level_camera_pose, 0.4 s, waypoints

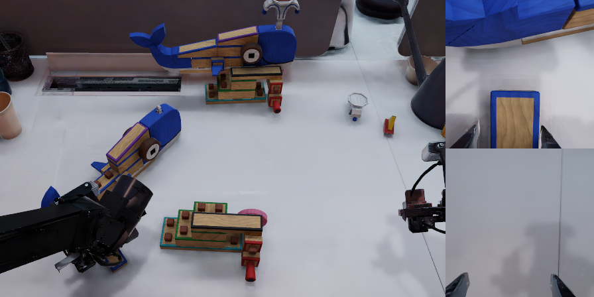R 341 540 333, -6 82 57, 100 0 10, 60. L -224 682 338, -33 86 39, 77 2 63, 46. Camera 707, 1 77 64, 100 -1 0
R585635333494582557600500510060 L444670335467586539577502563046

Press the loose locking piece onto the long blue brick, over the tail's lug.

R585635333494582557600500510059 L444672336468586539578500563018
